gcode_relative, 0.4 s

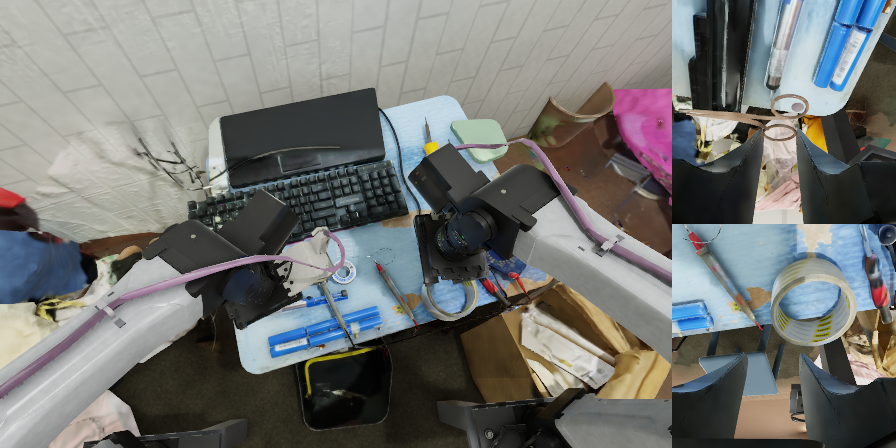R 238 -167 120, 13 0 -99, 1 -100 0, 43. L 218 135 106, 6 -15 -99, -93 -36 0, 27. Camera 94 15 697, 40 -3 -92, -8 -100 0

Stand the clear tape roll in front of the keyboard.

T1 G91 G1 X-0.3 Y1.6 Z-11.5 A-0.2 B0.9 C0.0 S42.2
T2 G91 G1 X0.0 Y0.0 Z0.0 A0.0 B0.0 C0.0 S0.0
